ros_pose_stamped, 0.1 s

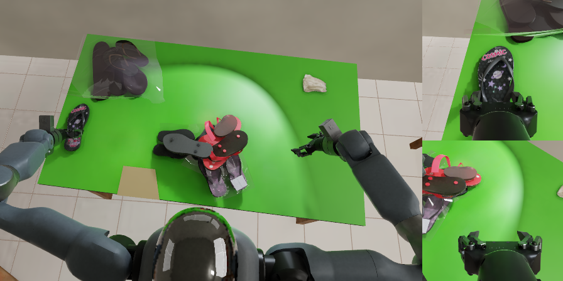R 458 -357 158, 32 28 -91, 67 -74 0, 89. L 503 619 13, 50 2 -87, 4 -100 0, 68. Camera 45 -17 1257, 34 1 -94, 7 -100 1
right_pose: {position: {x: 0.4579, y: -0.3565, z: 0.1583}, orientation: {x: -0.911, y: -0.349, z: -0.203, w: 0.078}}
right_gripper: {position: 0.0887}
left_pose: {position: {x: 0.5032, y: 0.6187, z: 0.0129}, orientation: {x: -0.966, y: -0.020, z: -0.258, w: 0.003}}
left_gripper: {position: 0.0684}

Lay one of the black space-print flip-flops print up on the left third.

right_gripper: {position: 0.0893}
left_pose: {position: {x: 0.5033, y: 0.6185, z: 0.0130}, orientation: {x: -0.966, y: -0.020, z: -0.257, w: 0.004}}
left_gripper: {position: 0.0342}
